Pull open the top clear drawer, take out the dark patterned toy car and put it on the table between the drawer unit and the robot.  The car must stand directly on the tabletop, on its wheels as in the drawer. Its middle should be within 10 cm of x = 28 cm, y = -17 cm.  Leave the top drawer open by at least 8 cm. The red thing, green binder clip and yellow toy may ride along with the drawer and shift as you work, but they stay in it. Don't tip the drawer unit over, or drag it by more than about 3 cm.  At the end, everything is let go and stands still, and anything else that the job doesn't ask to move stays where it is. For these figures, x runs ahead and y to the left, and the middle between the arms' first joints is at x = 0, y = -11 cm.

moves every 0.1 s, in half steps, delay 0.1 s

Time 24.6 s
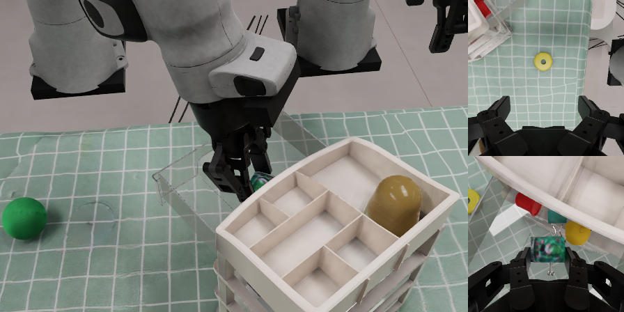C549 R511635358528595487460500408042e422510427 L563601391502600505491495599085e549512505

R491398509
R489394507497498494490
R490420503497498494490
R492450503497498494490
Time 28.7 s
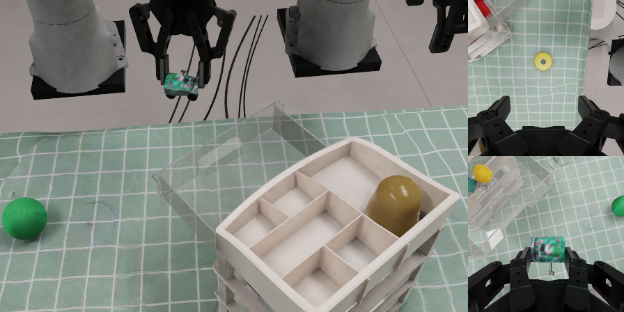C549 R487622391495593464402502518042e399512468 L563601391502600505491495599085e549512505

R501614506510538503490
R504592498508526505490
R505594492507526507490
R507596491505526507490
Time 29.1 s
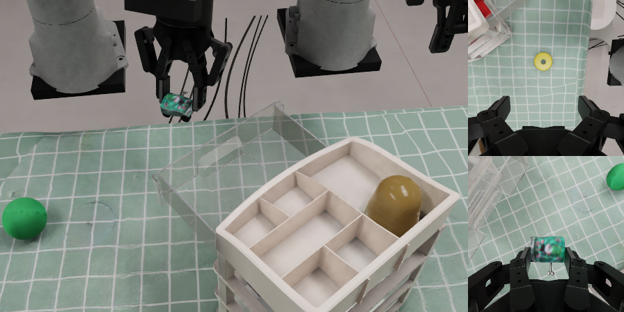C549 R485635394490594468407503536042e411507465 L563601391502600505491495599085e549512505

R510602487504530504490
R512582487504522504490
R512588487505520507490
R514590485505518507490
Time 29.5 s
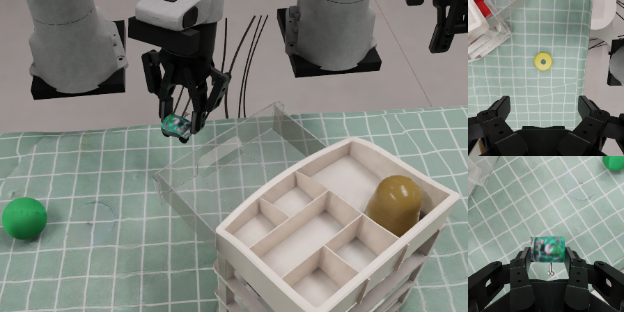C549 R484646394487594470412503547042e425505457 L563601391502600505491495599085e549512505

R514590483504518504490
R514590485504514504490
R512582485506508505490
R512572487506504505490
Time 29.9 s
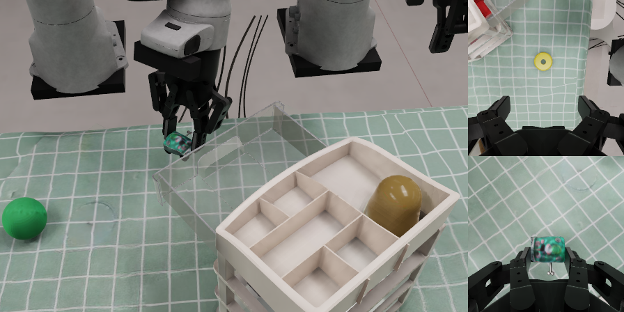C549 R485656394484594471416502554042e436505448 L563601391502600505491495599085e549512505

R512560485504502504490
R512550485
R512538485
R510534485
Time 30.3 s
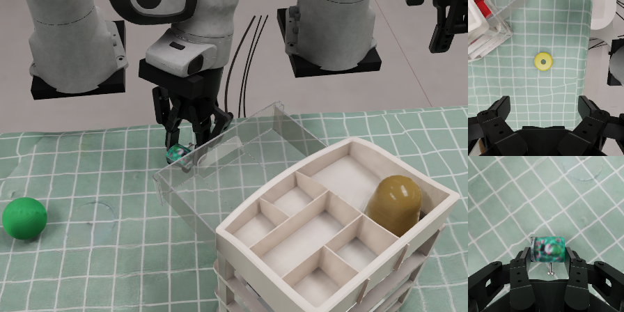C549 R485663394483595472416501554042e444507441 L563601391502600505491495599085e549512505

R508534483
R508532485
R506532485
R506532485
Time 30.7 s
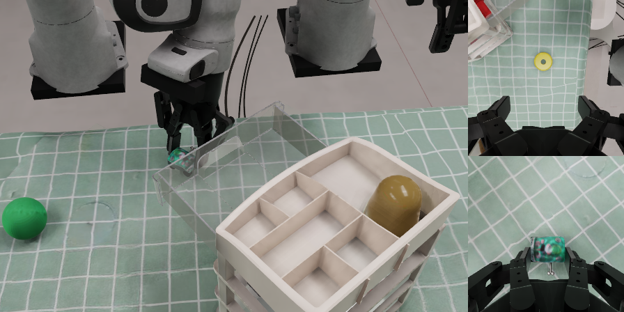C549 R485665394483594472416501554042e447508438 L563601391502600505491495599085e549512505

R506530485
R508530485
R508526485
R508524485
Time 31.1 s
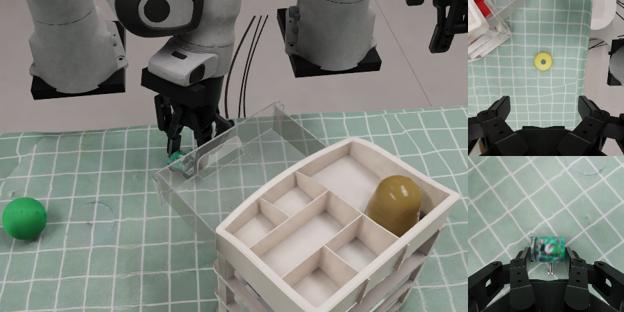C549 R485667394483594472416501554042e448509437 L563601391502600505491495599085e549512505

R506522485
R506520485
R506520485
R506518485
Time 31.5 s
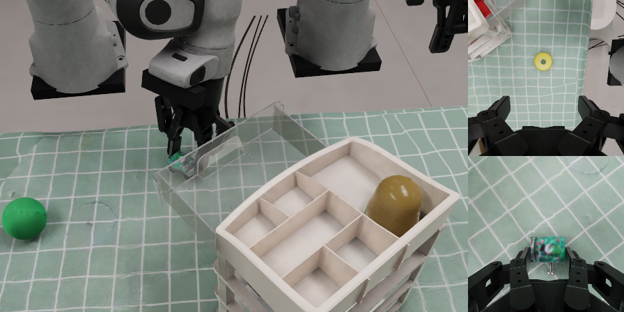C549 R485667394483595472416501554042e449509436 L563601391502600505491495599085e549512505

R506518487
R505516492
R504512498
R502506502
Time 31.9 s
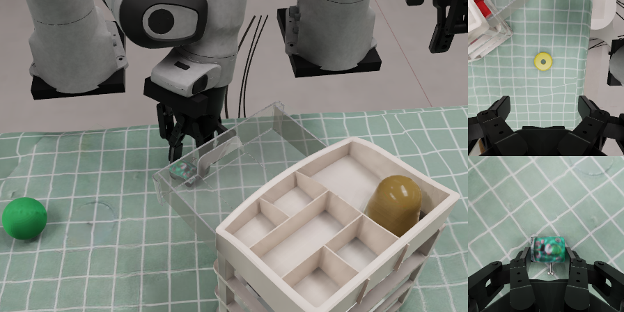C549 R486669392482595473416500555042e451510434 L563601391502600505491495599085e549512505

R502498502
R497498506
R497498506
R495498506
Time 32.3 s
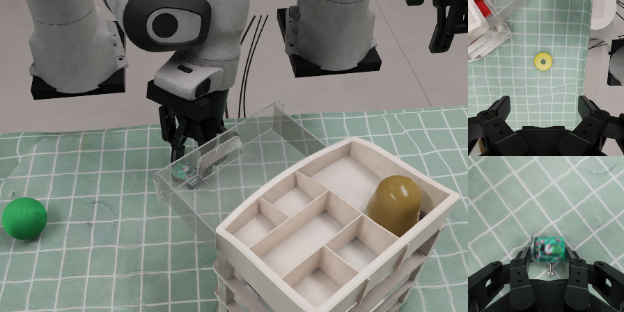C549 R487670392482595473416500555042e452511433 L563601391502600505491495599085e549512505

R495498506
R495498506
R495498506
R495498506
R495498506
R496498504
R496498504500500500521
R496498504500500500521
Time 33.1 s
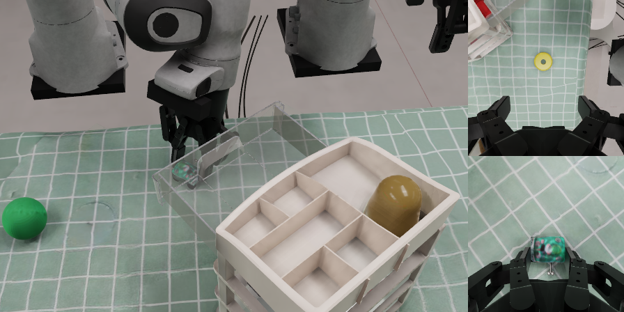C549 R487670392482594473416500555042e453511433 L563601391502600505491495599085e549512505

R496496504500500500521
R496496502500500500513
R500494498
R505492494
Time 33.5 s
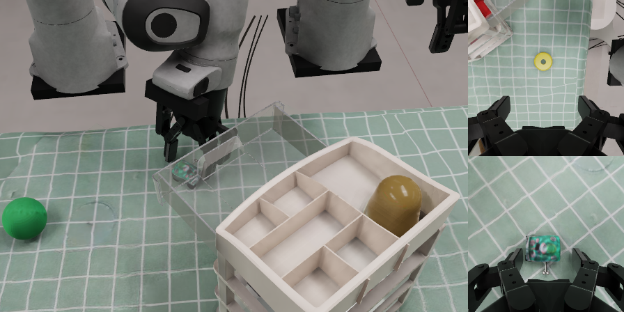C549 R485670393481595473416499555063e452511433 L563601391502600505491495599085e549512505

R505492494
R505492494
R505492494
R504494496
R502496498
R500478500
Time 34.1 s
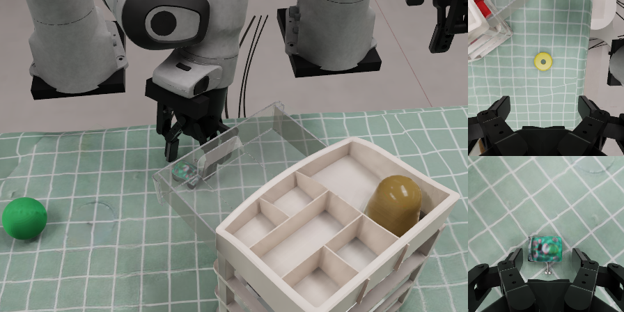C549 R486670393482595473416500555063e452511434 L563601391502600505491495599085e549512505

R498458500
R498430502
R493406505
R491396509
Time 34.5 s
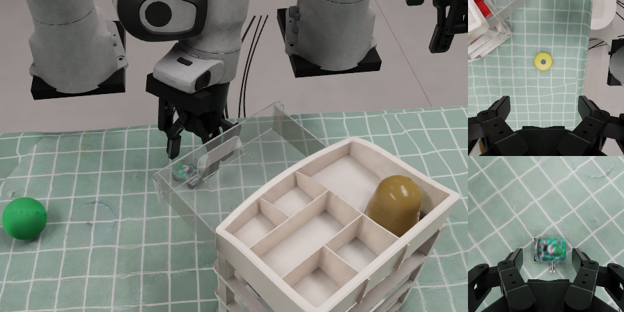C549 R487665391483595473417500555063e447509438 L563601391502600505491495599085e549512505

R488394515
R486426517
R486458519
R486488519
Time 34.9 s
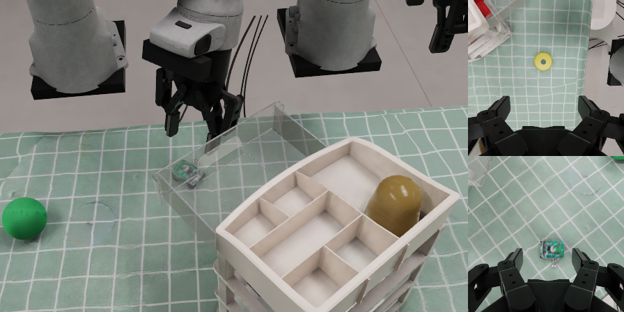C549 R488650390483594471416502555063e435505449 L563601391502600505491495599085e549512505

R486504517506500505500
R488510513508500505500
R491508509506500505500
R495506508504500504500
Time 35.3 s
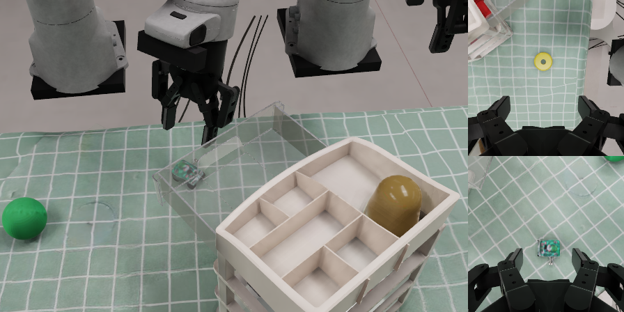C549 R487649392483594471416502555063e431505452 L563601391502600505491495599085e549512505

R498506504
R500504502
hold
hold
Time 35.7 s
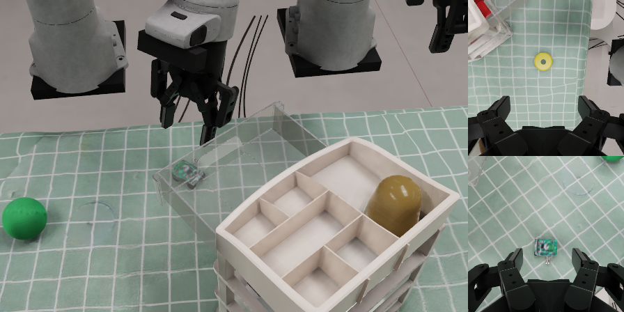C549 R486650393482594472416500555063e432505452 L563601391502600505491495599085e549512505

R500504498
R500504498
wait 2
R502500496
R502500496
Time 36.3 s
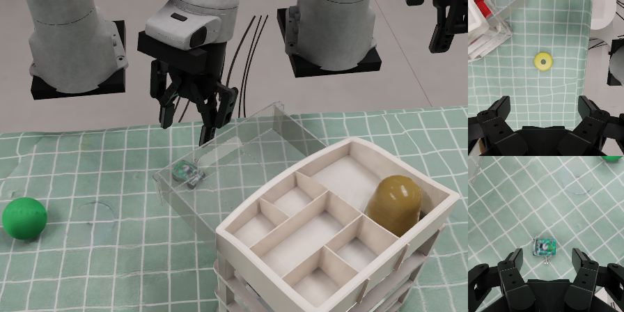C549 R486650393482594473416499555063e432505452 L563601391502600505491495599085e549512505

R502498496
R502498496
R504498496
R504498496
R502500496
R502500498
hold
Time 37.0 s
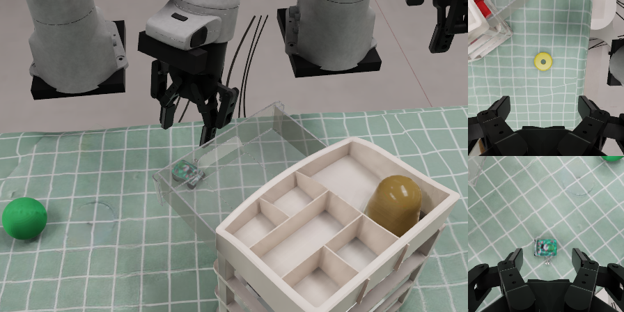C549 R486650392482594472416500555063e432505452 L563601391502600505491495599085e549512505

hold
hold
hold
hold
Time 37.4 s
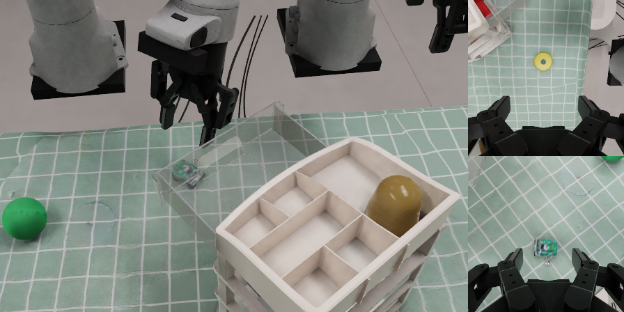C549 R486650392482594472416500555063e432505452 L563601391502600505491495599085e549512505

hold
hold
hold
hold
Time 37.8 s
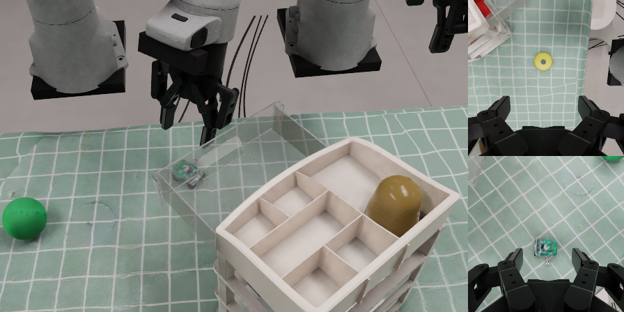C549 R486650392482594473416500555063e432505451 L563601391502600505491495599085e549512505

hold
hold
hold
hold
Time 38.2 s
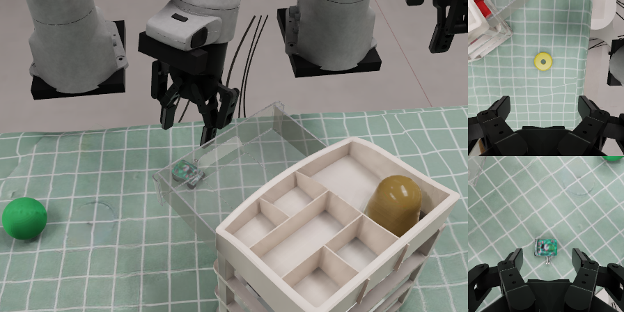C549 R486650392482594473416500555063e432505451 L563601391502600505491495599085e549512505

done
